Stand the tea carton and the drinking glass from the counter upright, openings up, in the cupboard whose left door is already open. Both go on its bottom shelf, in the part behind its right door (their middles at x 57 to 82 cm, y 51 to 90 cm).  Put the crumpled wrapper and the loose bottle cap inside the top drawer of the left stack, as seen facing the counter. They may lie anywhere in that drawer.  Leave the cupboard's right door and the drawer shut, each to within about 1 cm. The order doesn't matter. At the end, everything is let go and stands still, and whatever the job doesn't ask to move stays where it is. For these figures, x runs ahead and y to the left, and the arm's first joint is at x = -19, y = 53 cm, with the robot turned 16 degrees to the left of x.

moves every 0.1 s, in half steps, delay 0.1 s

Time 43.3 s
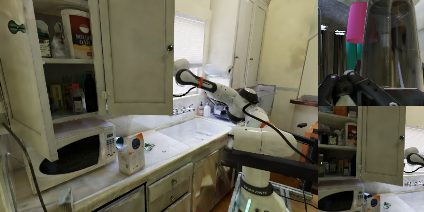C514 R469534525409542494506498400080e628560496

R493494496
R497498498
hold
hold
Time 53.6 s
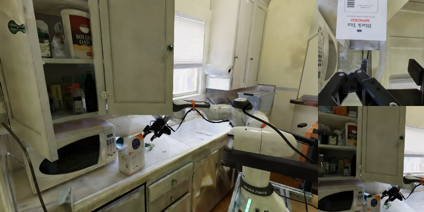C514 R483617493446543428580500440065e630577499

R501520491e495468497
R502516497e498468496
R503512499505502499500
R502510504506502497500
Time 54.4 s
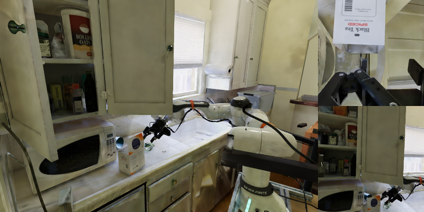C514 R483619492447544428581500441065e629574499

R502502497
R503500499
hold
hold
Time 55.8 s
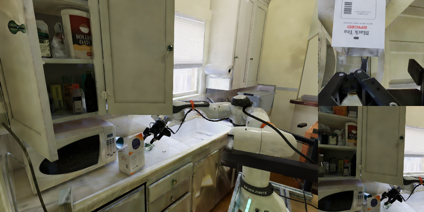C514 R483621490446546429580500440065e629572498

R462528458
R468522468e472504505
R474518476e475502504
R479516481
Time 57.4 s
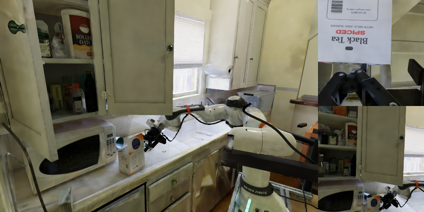C514 R475627479446544428580500440065e623573500

R497502501502498497460
R496502502501498498460
R498502503500500500460
R498502503500500500460
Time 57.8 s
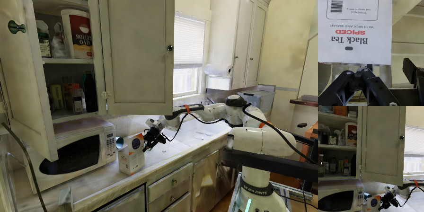C514 R474627479447546429580500440046e622572499

R501500503500500500460
R499500502500500500469
R500500500500500500480
R500500500500500500490
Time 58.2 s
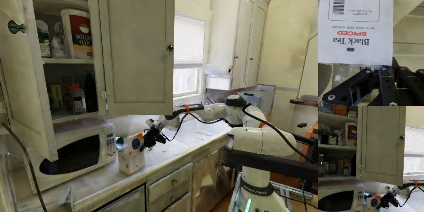C514 R474628479447546429580500440003e622572499

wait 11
R502480504
R504460509499504502497
R513436537497514501497
R526416563498524499497
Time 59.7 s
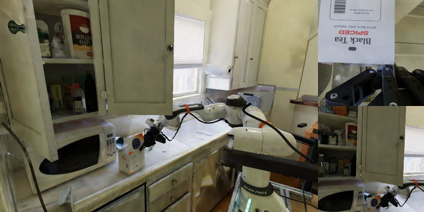C514 R474626480446546429580501440003e623571499

R537418584497532498497
R544428588497536498497
R546440581497538498497
R533458551497528498497
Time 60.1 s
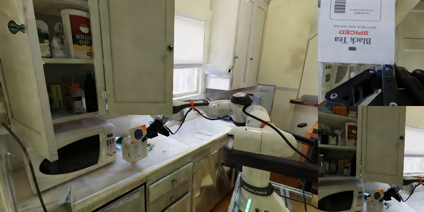C514 R477617493437546437571501429003e630568498

R535448552497530498497
R538434563496536500497
R547406571496540500497e575458462
R560386569497540498497
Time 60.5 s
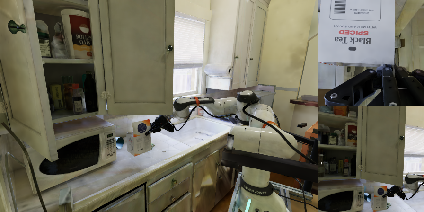C514 R482610503428545448559500419003e638564494

R563368550498534496497
R562360533499530497497
R555356513500524496497
R550356501499522495497
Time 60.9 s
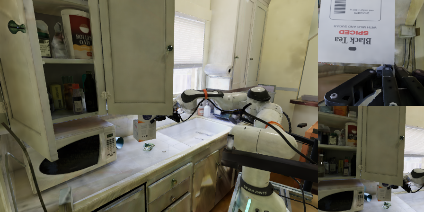C514 R490591512420544459546500411003e648557488

R546356496499520495497e546436443
R547358495499518495497e542442443
R547360499499518495497
R550360506499518495497
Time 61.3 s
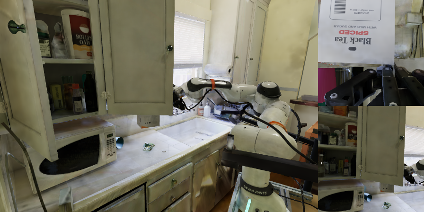C514 R495569513417545467537501407003e654549481

R549360519498522496497
R547360531498524496497
R541362549498528496497
R536364562498532496497
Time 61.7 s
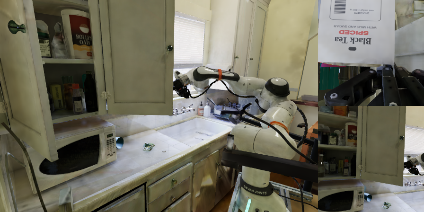C514 R501548516414544476527502404003e658542474

R526404547499524495497
R517444531497516494497e493470480
R511476513497508494497e496484491
R508490507496504495497
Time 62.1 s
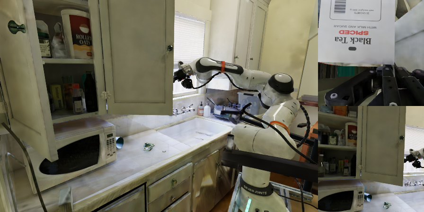C514 R504534522412545486517502401003e658536470

R510492506
R509490508
R508490507
R507492504
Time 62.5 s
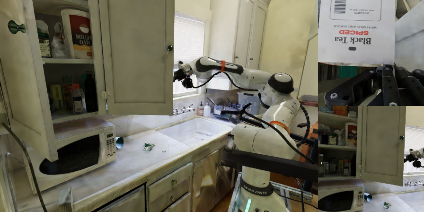C514 R504534522412546486516500401003e657536470

R504494500
R501498498
hold
hold
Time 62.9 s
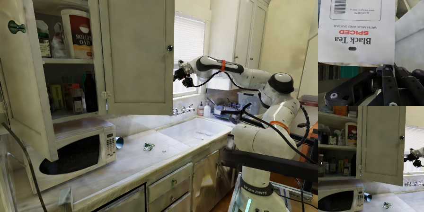C514 R505533523412546486515500401003e657536470

hold
R473500507
R447502516
R421502526
R403504537
R397504547
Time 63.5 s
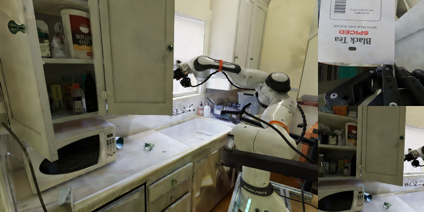C514 R500534523413547485517499401003e653535472

R406502552
R427500548503506502497
R443500548503506502497
R454502545505506503497
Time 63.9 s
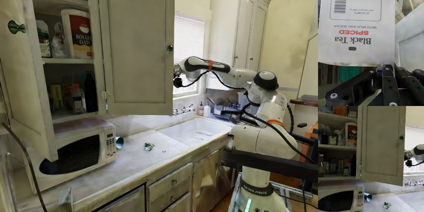C514 R487535527413547484517498402003e642534478

R459504543505504503497
R466504536505504503497
R468506532505504503497
R472508528505502503497
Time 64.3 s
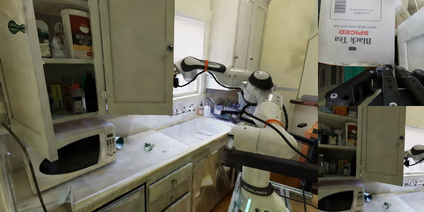C514 R483535530413547485516498401003e637534480

R473510526505502503497e476506514
R476512526505502503497
R478514522505502503497
R479516520
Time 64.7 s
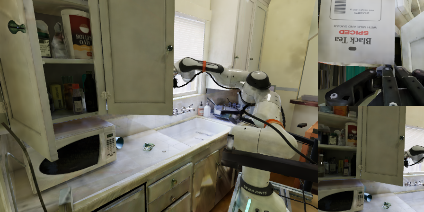C514 R481536532413547485516498401003e635534481

R483514518
R484510516503502506497
R485508514503502506497
R486508513503502506497
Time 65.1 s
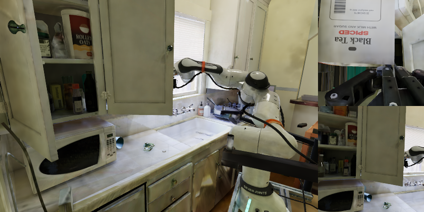C514 R480537533413548485516499401003e634534482

R487508511
R487506511
R489506507
R494504503501498503525
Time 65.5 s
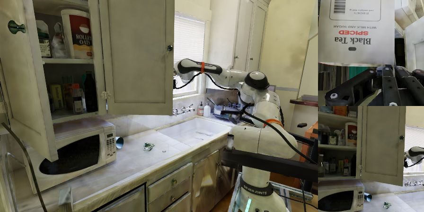C514 R479538534413547487515500401003e634535482

R497504501502498501525
R500502500500498500523
R502502501500500500513
hold
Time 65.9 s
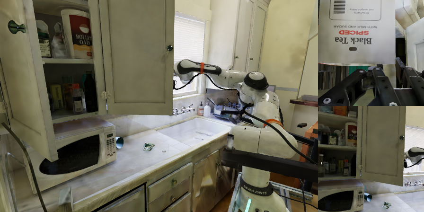C514 R478538535412546487515501401026e633535483

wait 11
R519488499498504499500
R535474499498508499500
R559464502498514499500
R577462503498520499500
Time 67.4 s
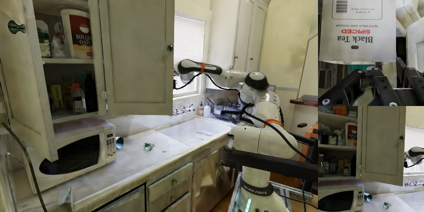C514 R480537536412545488514501401028e635535482

R583478499497524498500
R578498496495526497500
R556522475485524494500
R535536455477522496500
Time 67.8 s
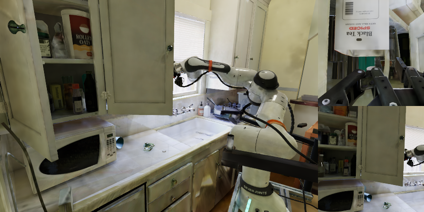C514 R491532537410544496504499400028e644533476

R505548443470520496500
R486556436466520499500
R470562444465518501500
R462566453467518502500
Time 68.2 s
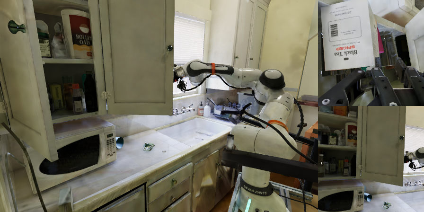C514 R492539530410544497496486401028e648531472

R458572469469520501500
R454572480471520502500
R460554505470522504500e470494513
R472534525467524504500
